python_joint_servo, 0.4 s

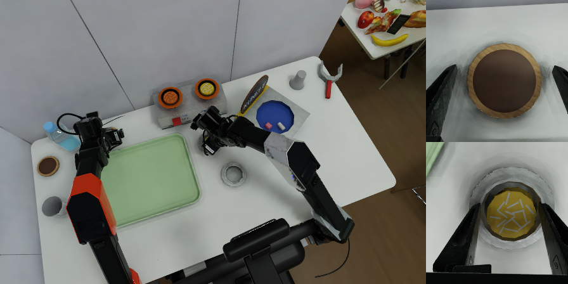R joints 35 133 -110 40 0 0, 416 -52 30, 35 24 -91, 55 -84 -1, 54. L joints -4 136 -107 17 -1 0, 572 292 23, 65 -4 -76, -6 -100 0, 93. Camera 91 58 903, 34 -13 -93, -35 -94 0
right.servo_j([0.604, 2.326, -1.917, 0.701, -0.003, 0.007])
right.gripper.move(0.054)
left.servo_j([-0.068, 2.373, -1.874, 0.288, -0.014, -0.004])
left.gripper.move(0.093)

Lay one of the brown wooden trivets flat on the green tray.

left.servo_j([-0.069, 2.384, -1.845, 0.247, -0.013, -0.005])
